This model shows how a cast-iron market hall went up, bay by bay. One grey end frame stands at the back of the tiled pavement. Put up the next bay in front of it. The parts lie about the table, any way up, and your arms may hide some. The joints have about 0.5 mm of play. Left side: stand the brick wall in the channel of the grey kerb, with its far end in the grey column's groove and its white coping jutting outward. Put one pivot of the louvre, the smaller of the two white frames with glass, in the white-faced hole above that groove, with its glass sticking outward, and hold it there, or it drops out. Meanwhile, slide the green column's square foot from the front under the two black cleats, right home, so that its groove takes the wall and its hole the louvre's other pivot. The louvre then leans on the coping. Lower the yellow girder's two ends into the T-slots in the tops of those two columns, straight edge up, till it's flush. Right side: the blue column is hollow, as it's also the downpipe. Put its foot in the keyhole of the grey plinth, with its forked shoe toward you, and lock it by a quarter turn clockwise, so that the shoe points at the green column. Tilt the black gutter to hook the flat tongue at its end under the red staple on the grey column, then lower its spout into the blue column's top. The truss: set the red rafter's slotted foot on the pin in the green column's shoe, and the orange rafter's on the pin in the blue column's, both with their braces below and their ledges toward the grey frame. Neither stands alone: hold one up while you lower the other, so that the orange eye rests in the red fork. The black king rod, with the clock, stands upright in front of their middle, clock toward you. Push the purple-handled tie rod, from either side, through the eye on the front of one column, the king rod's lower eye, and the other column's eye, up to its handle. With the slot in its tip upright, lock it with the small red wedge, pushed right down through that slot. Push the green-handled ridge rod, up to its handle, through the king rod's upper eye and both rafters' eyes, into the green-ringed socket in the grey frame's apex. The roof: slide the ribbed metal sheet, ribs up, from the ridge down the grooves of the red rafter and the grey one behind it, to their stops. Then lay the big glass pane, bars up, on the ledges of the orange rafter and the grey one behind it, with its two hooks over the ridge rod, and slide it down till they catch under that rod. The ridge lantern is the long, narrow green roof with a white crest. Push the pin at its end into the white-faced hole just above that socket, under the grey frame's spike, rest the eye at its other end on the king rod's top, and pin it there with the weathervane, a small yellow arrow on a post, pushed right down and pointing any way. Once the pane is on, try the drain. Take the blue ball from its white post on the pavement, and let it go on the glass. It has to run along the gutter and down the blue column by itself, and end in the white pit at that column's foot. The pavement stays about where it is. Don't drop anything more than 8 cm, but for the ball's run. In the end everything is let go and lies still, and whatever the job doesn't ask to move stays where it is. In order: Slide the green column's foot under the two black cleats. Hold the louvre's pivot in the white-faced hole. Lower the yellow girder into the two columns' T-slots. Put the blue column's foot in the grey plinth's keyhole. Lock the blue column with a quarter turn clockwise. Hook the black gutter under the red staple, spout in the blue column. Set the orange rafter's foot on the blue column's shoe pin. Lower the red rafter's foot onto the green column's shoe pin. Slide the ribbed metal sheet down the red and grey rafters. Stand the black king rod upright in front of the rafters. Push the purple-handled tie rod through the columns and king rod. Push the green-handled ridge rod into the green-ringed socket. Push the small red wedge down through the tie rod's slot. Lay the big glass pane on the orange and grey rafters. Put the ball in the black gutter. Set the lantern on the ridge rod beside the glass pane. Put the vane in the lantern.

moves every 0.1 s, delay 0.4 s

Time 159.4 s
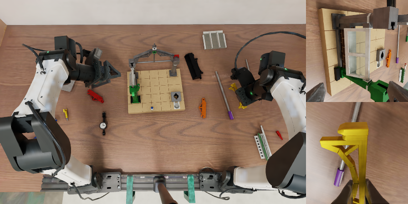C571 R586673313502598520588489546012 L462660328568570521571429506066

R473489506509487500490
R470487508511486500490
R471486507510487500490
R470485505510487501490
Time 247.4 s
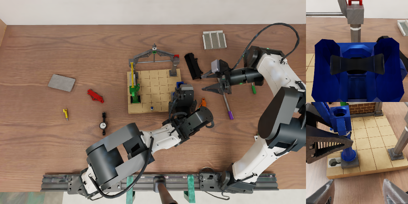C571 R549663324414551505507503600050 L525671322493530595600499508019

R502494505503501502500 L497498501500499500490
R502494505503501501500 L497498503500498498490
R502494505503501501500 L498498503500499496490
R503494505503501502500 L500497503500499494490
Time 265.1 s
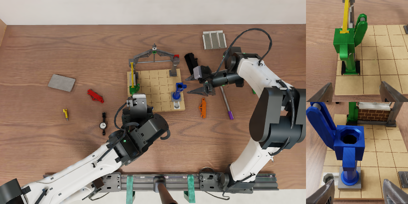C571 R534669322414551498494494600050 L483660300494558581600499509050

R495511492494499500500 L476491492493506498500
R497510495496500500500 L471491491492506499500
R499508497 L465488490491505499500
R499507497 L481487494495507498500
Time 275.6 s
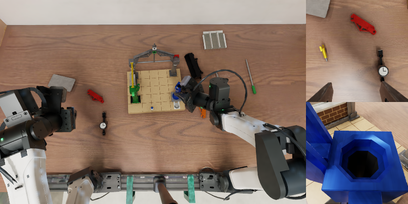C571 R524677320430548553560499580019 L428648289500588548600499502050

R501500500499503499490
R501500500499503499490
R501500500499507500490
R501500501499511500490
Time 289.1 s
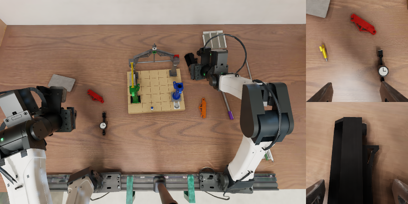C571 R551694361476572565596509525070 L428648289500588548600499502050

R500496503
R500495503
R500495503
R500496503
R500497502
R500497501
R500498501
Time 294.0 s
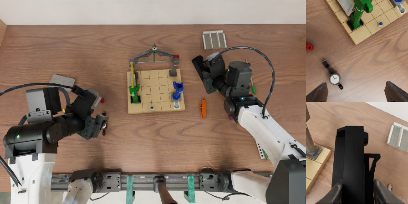C571 R553661334477555580589478540030 L458645286541582540584482449060

R520480468505488480490 L545479501507524490500
R522476470502486478490 L545478501507525490500
R513479481502488484490 L533481501505518492500
R507465485507485486490 L531481501505517492500
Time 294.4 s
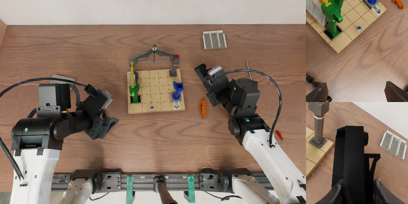C571 R555656323478549584581461543030 L469643285554578531571477434060

R508460480507484487490 L533480501506518492500
R507462479506485487490 L532481501506517492500
R503460477508484488490 L531482500506517492500
R500462472507484488490 L532482500505518491500
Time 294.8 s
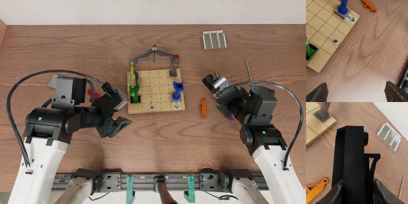C571 R562654314479557580569451553030 L479641285564574521555474421060

R500464469507484489490 L532481500505518491500
R496463469509484489490 L533481500505518491500
R493465467509483489490 L534480499506518491500
R491467465508483490490 L534481499506518491500
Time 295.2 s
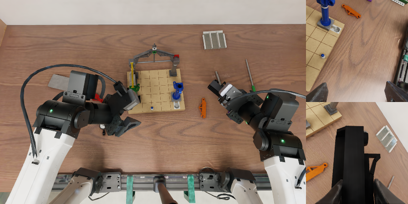C571 R565646304477561576556445561030 L488639284571569511539473412060

R488467465510483491490 L533482499505518491500
R485470465510483491490 L533482499505518491500
R482471464511484491490 L533481499505519490500
R479476471511482489490 L537480498506521489500
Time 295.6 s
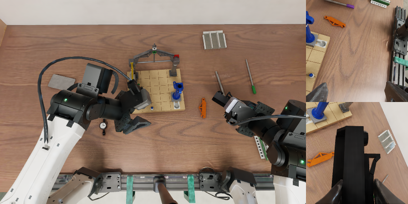C571 R565638291474562574543439567030 L497637284576565499522473406060

R477482477511480487490 L541480497506523488500
R478492488510479485490 L537482495505521490500
R479498496509479483490 L530483496504518491500
R483502502510482482490 L519485497504512492500
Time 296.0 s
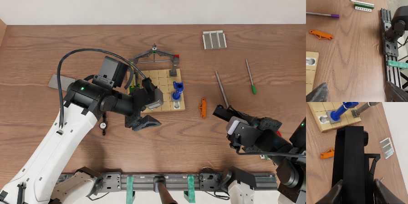C571 R562632280470561573528433568030 L507635284579560487504474403060

R487508504509486483490 L512487499503507493500
R487512504509488484490 L508489499502504495500
R486511505509489484490 L507490499502503496500
R483508504511490485490 L507490500502503496500
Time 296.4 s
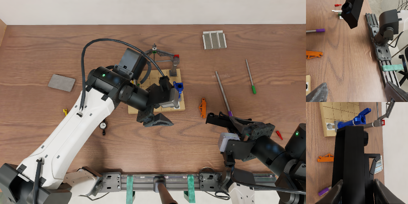C571 R554630278461559571499423563030 L515633283579555474486476404060

R484507504512491487490 L507490499502503496500
R494507503509497491490 L507490499502503496500
R496505503508500493490 L507491500502503496500
R494503502508499494490 L507491500502503496500
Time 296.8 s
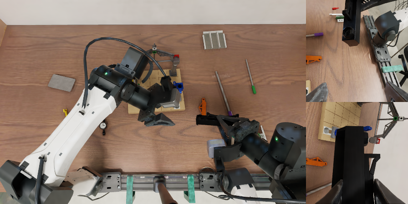C571 R546631279456556570475417551030 L516632283580555474484477404060

R493502501508498495490 L507491500502503497500
R496502502506500497490 L507491500502503497500
R498502502505500498490 L507491500502503497500
R497502501505500498490 L506491500502503497500
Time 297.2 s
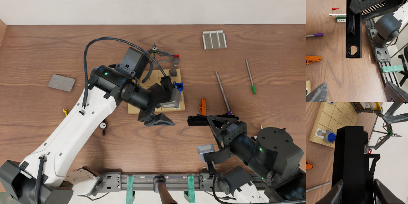C571 R540631279453552571464415538030 L516632283580554474484477404060

R496502500505500498490 L506491500502503497500
R496502499505499499490 L505493500501502497500
R498502500504500499490 L504495499
R500503501503501499490 L504495499
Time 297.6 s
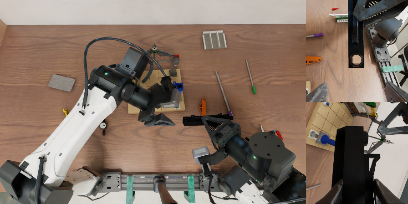C571 R537631279451549572460414532030 L516632283580554474483478404060

R501503501 L504495499
R503504502 L504495499
R503503502 L504495499
R503503501 L504495499
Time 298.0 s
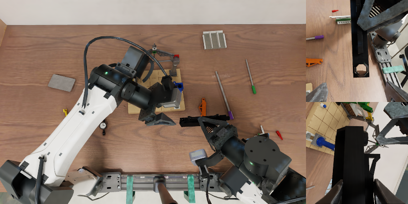C571 R535630278449547572458413527030 L516631283580554474483479404060

R503503501 L504496500
R503503501 L503497501
R503503501 L501499501
R503503501
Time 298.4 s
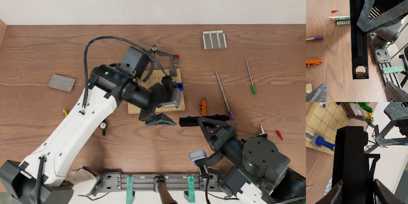C571 R535630278450547573458413527030 L517631283580553473482479404060

R502503502
R501502502
R501501501
hold
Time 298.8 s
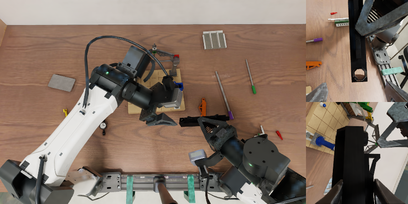C571 R535631278450547573458413527030 L517630283581553473481479404060

hold
L503501500
L506503498
L511508495498499500500
L512512492496498502500
L507515490493498504500
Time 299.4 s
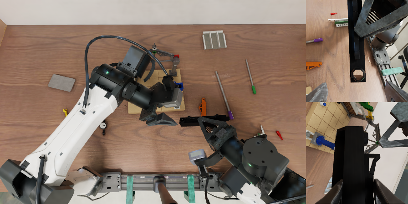C571 R535631278451546574458413526030 L517630283581552473481480404060

L504516490493497504500
L503515493494497504500
L502515492494497504500
L502514492495497504500
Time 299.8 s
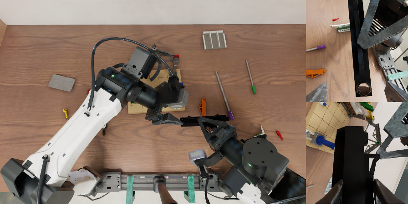C571 R535631278451546574458413526030 L522630282582550473478483404060

L500514493496497504500
L500513493496497504500
L500512493497497504500
L499511493497497504500
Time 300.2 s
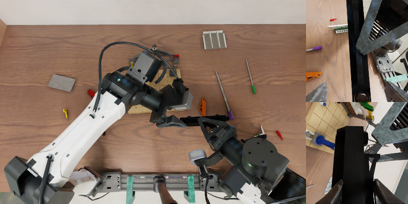C571 R535631278451546574458413526030 L525632281582549472479481404060

L497510495498497505500
L495509496498497504500
L495508497499497504500
L495508497499497504500
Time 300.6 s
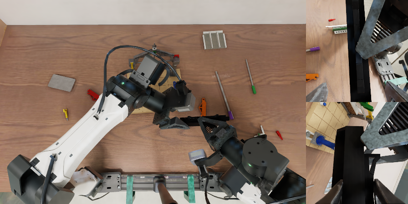C571 R535631278451546574458413526030 L527634280582549471479479405060

L495508496499497504500
L495507496499498503500
L494507496500498503500
L494507497500498503500
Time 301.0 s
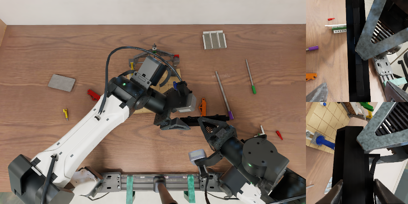C571 R535631278451546574458413526030 L527634280582549471480478405060

L494507496500498503500
L494507496500498503500
L494507496499498503500
L495507496500498503500
L495507497500498503500
L494507497500498503500
L494507496500498503500
L494507496499498503500
L494507496499498503500
L494507496500498503500
L494507496500498503500
L494507496500498503500
L494507497500498503500
L494506496500498503500
L496504498500498503500
L496504498500498503500
L496504498500498502500
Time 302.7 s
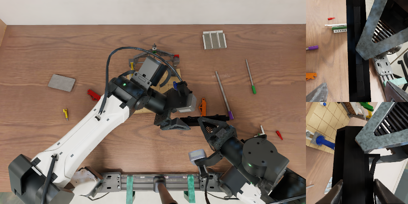C571 R535631278451546574458413526030 L527635280582549471480477405060

L496503497
L496503497
L497503497
L497503498
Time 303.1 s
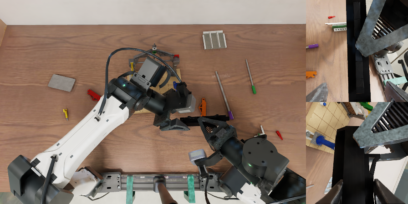C571 R535631278451546574458413526030 L527635280582550472481477405060

L497504498
L496504498
L496504498
L496504498
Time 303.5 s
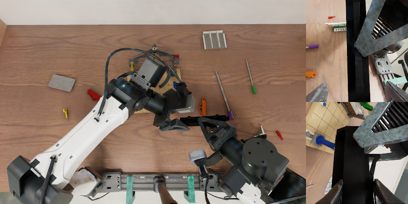C571 R535631278451546574458413526030 L527635280582550472481477404060

L496504498
L496504498
L497502498
L498501499
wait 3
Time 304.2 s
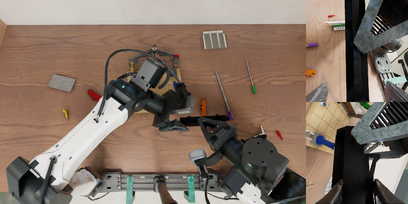C571 R535631278451546574458413526030 L526636279582551472482477404060

hold
hold
hold
L500500500500500500460
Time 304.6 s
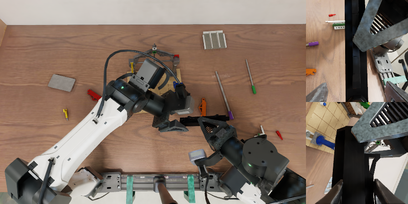C571 R535631278451546574458413526030 L526636279582551473482477404060

L500500500500500500460
L500500500500500500461
L501500500500500500479
L500500500500500500480
L500500500500500500480
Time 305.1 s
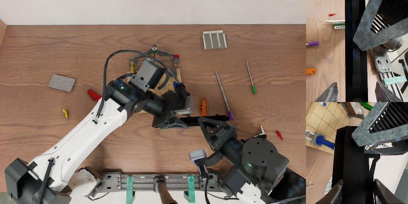C571 R535631278451546574458413526030 L526636279582551473482477404022

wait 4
R500500500500500500520
R500500500500500501520
R500500500500500500517
R500502499 L501497499
R500503499 L501497499
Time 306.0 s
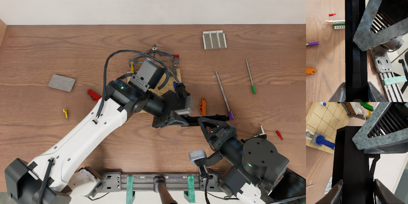C571 R535631278451546574458413526032 L526636279581551473483477404021

R500503500 L501497499
R501503500 L501497499
R501503500 L501497499
R500503499 L501497499
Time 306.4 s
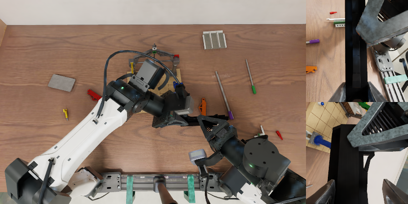C571 R535630278450545574459412525049 L526637280581552474484477404021

R500503499 L501497499
R500503499 L501497499
R500503500 L501497499
R500503500 L501497499
R500503500 L501497499
R500503500 L501498499
R501503500 L501498499
R500503500
R500503499
R500503499
R500503500
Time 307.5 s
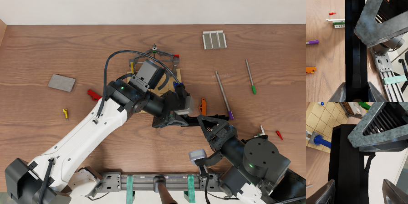C571 R535630278450545574459412525049 L526637279581552473483477404021

R503500495
R506497490
R509494485
R509488484499501501500
R510483486500502503500
R510484489500503504500
R509486491500502503500
R506489494499502503500
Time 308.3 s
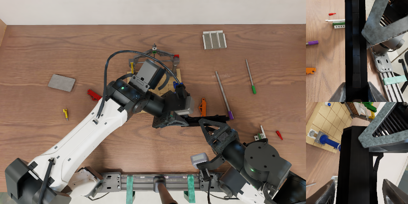C571 R537631274451548573455414526049 L526636279581551473483477404021

R506489494499502503500
R506490492
R506489491
R507488492500502503500
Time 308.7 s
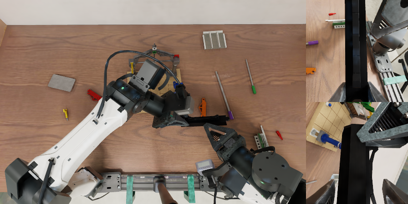C571 R539628272451547574457414526049 L526636279581551473483477404021

R507490496500503503500
R507491499500503503500
R505493499499503502500
R504493498
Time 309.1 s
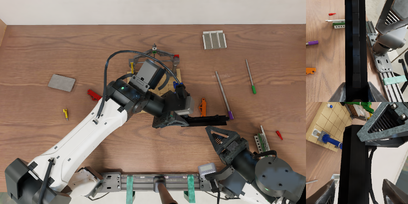C571 R540627269450547572456414526049 L526636279581551473483477404021

R504494499
R503495499
R502495498
R502496498
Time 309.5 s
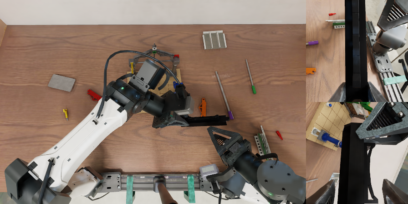C571 R541627269451547574457414526049 L526636279581551473483477404021

R502495498
R502495498
R502495498
R502495499
R502496498
R502496498
R502495498
R502496498
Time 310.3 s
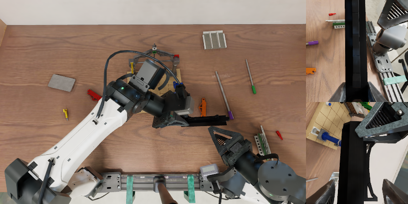C571 R541626269451546574457413526049 L526636279581551473483477404021

R502496498
R501496498497501504500 L500502497499498503490
R501496497494502506500 L501505494498495505490
R500497495488504510500 L500510488496489510490
R498496493484504514500 L497519485494483515490
R495496492480505517500 L494525486492477517490
R491498491478504518500 L493528490491473517490
R488498490478503519500 L491527495491470515490
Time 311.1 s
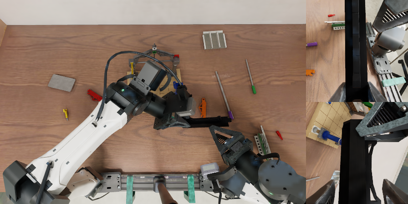C571 R542626270453547574461413530049 L527635277582552474484477404021

R487494489478503521500 L490528497490468514490
R486490489479503522500 L489528500490467512490
R486491488478504522500 L489525503490466510490
R486493489478504522500 L488520507491465506490
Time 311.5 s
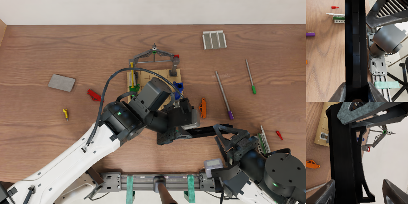C571 R544627269454553571477416548049 L527637269580558486503472404021

R488492490478505522500 L487518509491465503490
R489491491478505522500 L490518518492465500490
R487489491479504522500 L495518525492465499490
R486487491479504523493 L501520539492466497490
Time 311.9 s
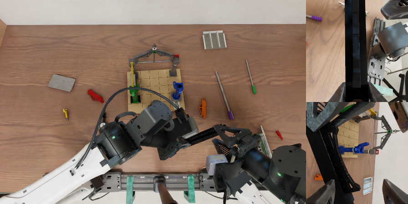C571 R542624268448555565497422563049 L526640264579561500528464411021

R487486491479504523493 L503522547492467496490
R488484492480505523500 L504524551492468495490
R487483493481504524500 L501529552492469495490
R487482493481504524500 L498529552492470494490
